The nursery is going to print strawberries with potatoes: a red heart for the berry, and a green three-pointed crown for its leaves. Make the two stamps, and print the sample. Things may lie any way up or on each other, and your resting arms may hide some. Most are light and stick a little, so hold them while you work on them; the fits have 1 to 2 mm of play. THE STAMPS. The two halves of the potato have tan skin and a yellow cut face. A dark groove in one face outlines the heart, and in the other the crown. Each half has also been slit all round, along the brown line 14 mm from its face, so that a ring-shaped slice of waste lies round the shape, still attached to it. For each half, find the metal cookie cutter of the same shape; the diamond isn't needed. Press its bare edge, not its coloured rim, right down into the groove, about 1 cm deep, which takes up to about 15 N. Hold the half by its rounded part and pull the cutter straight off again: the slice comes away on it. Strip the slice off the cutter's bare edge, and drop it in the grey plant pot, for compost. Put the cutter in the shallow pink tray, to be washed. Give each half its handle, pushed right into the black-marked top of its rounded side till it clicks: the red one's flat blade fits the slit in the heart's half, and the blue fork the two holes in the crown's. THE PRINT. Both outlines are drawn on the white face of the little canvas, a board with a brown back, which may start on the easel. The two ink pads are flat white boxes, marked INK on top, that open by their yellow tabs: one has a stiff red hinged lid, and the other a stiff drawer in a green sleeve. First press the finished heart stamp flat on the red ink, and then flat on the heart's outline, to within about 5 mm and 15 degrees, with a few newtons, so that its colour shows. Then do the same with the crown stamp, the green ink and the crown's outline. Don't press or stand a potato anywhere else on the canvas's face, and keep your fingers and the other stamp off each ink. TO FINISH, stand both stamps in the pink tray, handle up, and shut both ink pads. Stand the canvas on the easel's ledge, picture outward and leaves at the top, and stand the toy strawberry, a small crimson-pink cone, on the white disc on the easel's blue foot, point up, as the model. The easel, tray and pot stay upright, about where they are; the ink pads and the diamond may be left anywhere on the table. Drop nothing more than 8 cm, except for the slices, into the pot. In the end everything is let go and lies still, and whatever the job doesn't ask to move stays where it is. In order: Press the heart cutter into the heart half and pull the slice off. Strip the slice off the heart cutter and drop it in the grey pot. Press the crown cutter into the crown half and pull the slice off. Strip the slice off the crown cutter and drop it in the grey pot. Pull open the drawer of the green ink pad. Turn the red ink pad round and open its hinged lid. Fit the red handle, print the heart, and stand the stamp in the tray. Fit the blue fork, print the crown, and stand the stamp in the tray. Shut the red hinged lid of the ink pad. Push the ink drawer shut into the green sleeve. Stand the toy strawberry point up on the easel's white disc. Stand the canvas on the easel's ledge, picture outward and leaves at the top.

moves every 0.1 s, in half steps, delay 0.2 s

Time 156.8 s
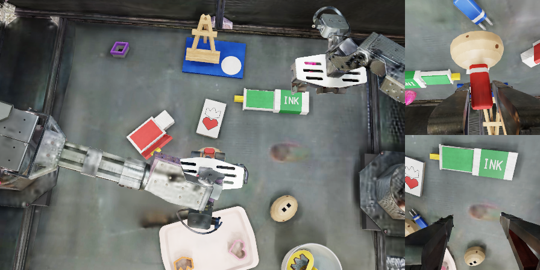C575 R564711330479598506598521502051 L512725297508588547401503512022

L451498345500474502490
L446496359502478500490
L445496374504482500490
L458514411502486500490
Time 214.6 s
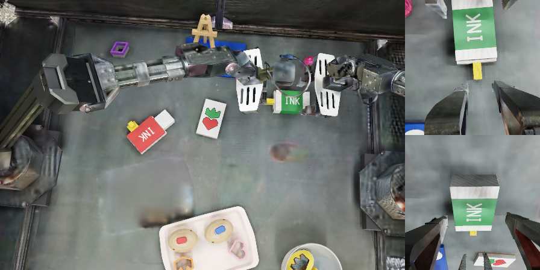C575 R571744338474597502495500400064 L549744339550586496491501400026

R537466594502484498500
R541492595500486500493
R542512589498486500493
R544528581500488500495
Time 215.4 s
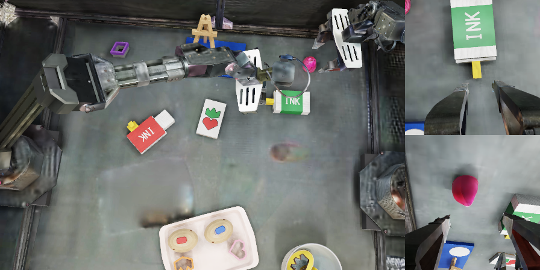C575 R582739362474597497512500401057 L548745339550587496491501400026

R501500508
R500500506
R501500508
R500500506
R500500504
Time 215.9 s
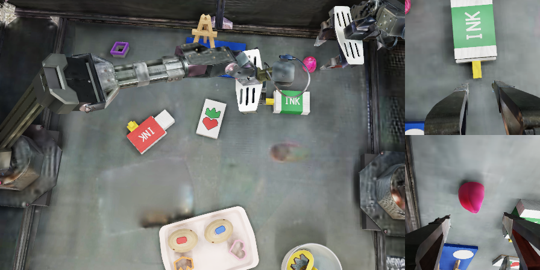C575 R584741365473596497512500401057 L548745339550587496491501400026

hold
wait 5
R504500498500514500500
R508500497500528498500
R498534494498528498500
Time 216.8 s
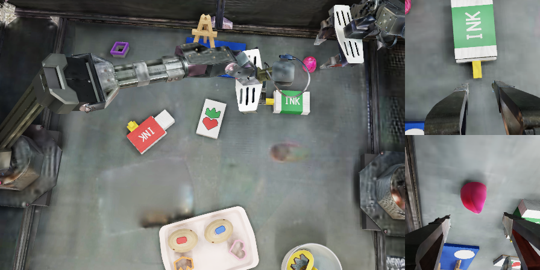C575 R584741366473596498511500401057 L548745339550587496491501400026

R487564493498520500500
R481572491498510500500
R481566487
R487544489
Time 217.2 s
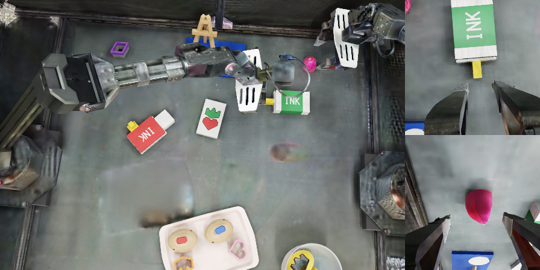C575 R584746367473596502497501400057 L548745339550587496491501400026

R494526494500500498500
R497514492
R497508490
R497508488
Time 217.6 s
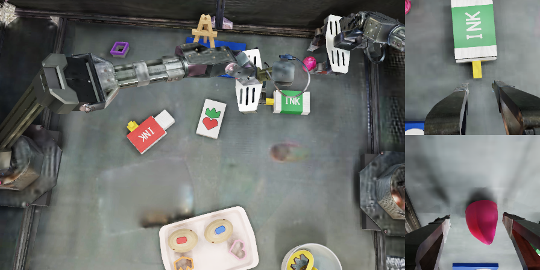C575 R582753367473596503495501400057 L548745339550587496491501400026

R497508486
R497506486
R499506488
R499504490
R500504494
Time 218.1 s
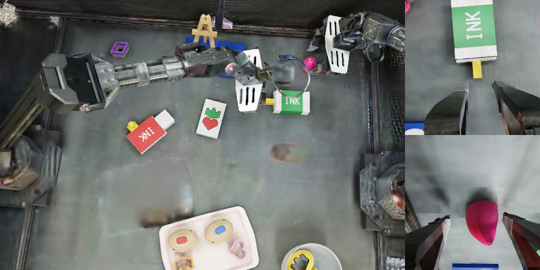C575 R582753367473596503495501400057 L548745339550587496491501400026

hold
hold
hold
hold
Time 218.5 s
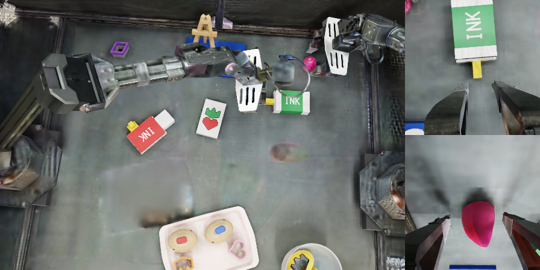C575 R581754366474596502496501400057 L548745339550587496491501400026

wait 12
R502500500500500500460
R502500500500502500460
R500500500500500500460
R500498500500500500465
R500498500500500500466
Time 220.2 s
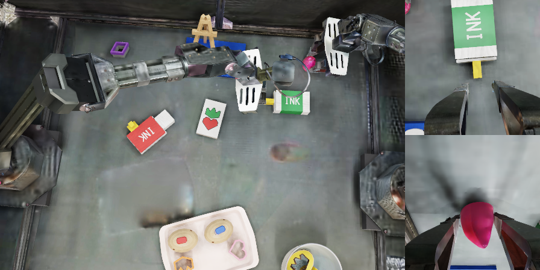C575 R581754366474596502495501400035 L548745339550587496491501400026

R500500498500500500466
R494460500 L473466492500496500500
R486420503500496500490 L449432484500490502500
R437414521502482502490 L424404473500486502500
R394432534504472504490 L407402467500486502500
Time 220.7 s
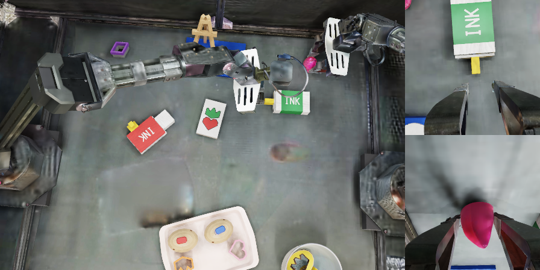C575 R582752365474597500495499400035 L546742338550587497493500400026

R358458528504464502490 L391412456500486502500
R343476519502462502490 L378418453500486504500
R344484505502462502490 L376434453500488504500
R352486499502466500490 L375450457500488504500
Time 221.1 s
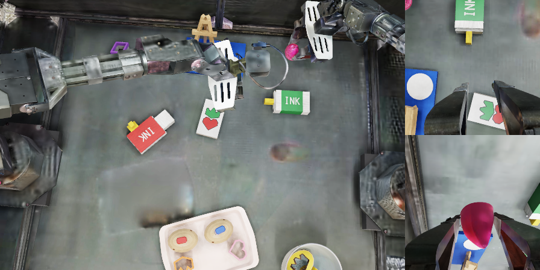C575 R564742369474596497511500401035 L529723334550587502504500400026

R371490489502470500490 L383472462500488504500
R385490484502472500490 L393484466500488504500
R409490482502478502490 L401498467500490504500
R427490485502484502490 L404506471500490504500
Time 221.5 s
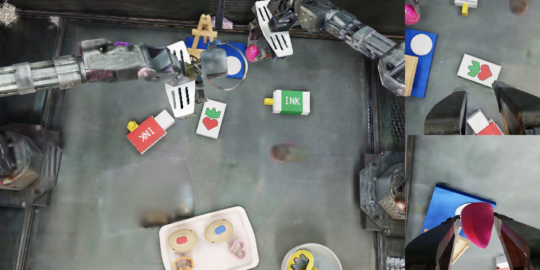C575 R541741368475597492529499404034 L510711328550586507513501401026

R456488495504492502490 L400514471498490504500
R478488502 L398518471498490504500
R492488507 L402528475498490506500
R495486508 L408532476500492506500
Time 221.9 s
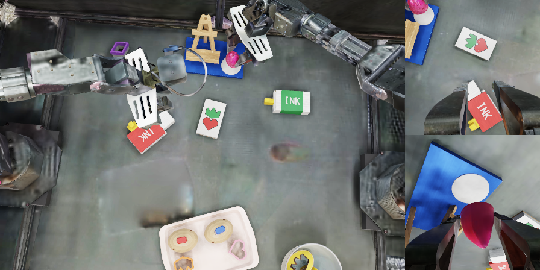C575 R528741364477597489540499408034 L489707323551585511521500402026

R495486508 L443534484501496508500
R495490508 L475530492501500508500
R494490506 L496530496499500510500
R496492502 L500528496499500510500
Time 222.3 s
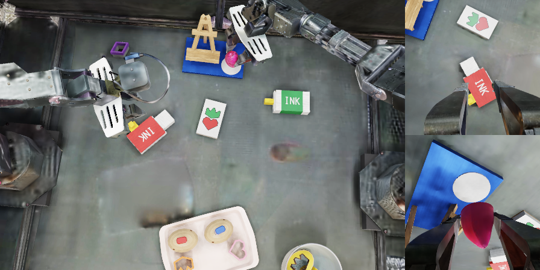C575 R528741364477597489540499408034 L476707320552584514526500404026

R498496502 L502526496499502510500
R498496500 L502526496499502508500
L502520498498502506500
L500514498
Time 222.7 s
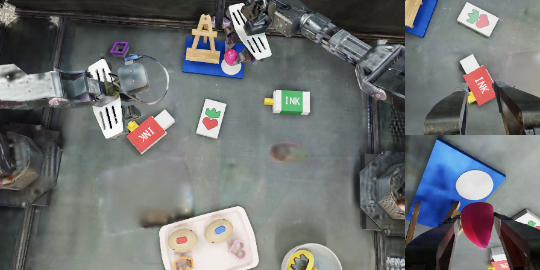C575 R527740365476597490540500408034 L475708320551585514527501404026

L500510498
L500504500
hold
hold
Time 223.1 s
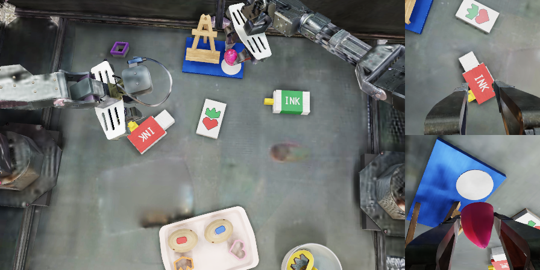C575 R527740365476597490540500408034 L475711319548586514526501403026

hold
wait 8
R500516500
R500530500
R502540496498498500490
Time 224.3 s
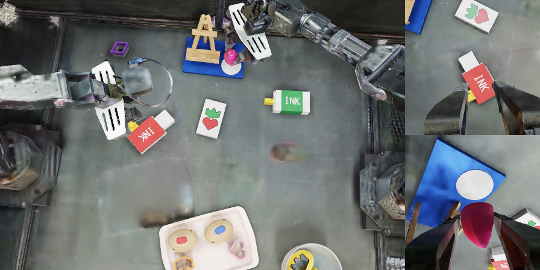C575 R527740365476597490540500408034 L475711319548586513526501403026

R507546491496498496490
R507546491494498496490
R508542493496500496490
R509538491496500496490
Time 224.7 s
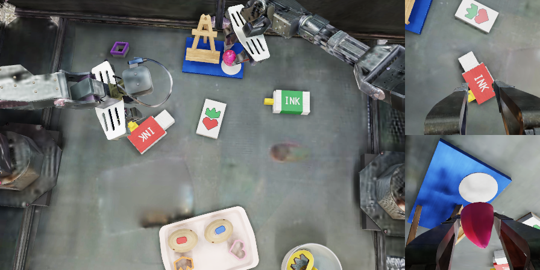C575 R527743365475596491540502408034 L475711319549586513526501403026

R508534493
R508536495
R508538495
R506534496
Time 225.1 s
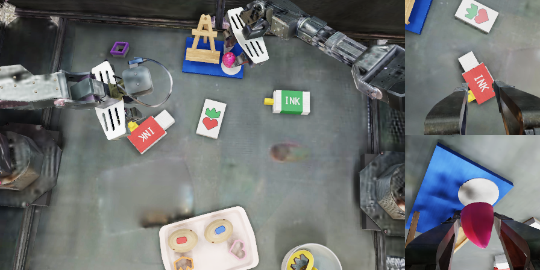C575 R527746365475596491539502408034 L475711319549586514526501403026

R508528495
R506522494
R508520493
R508520493
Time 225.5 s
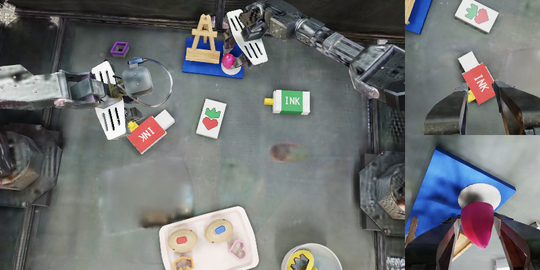C575 R526748366475596491539501408034 L475711319549586514526501403026

R508520495
R506514496
R506510498
R502504498
